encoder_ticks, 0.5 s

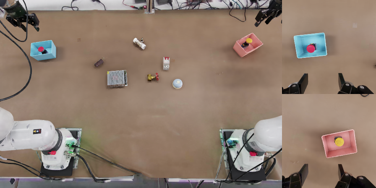R joints -6 16 -2 -97 -1 110 -25, 616 -620 266, -8 0 -100, 29 -96 -3, 61. L joints 7 8 7 -107 -1 114 9, 572 653 287, -3 2 -100, 6 -100 -2, 60. Camera -69 40 1031, 33 2 -94, 0 -100 -2
1979,2233,2020,947,2041,3295,1761,61,2122,2139,2122,831,2039,3345,2148,60

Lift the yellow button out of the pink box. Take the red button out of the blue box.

1955,2287,2021,931,2042,3391,1679,60,2155,2214,2135,828,2007,3430,2189,60
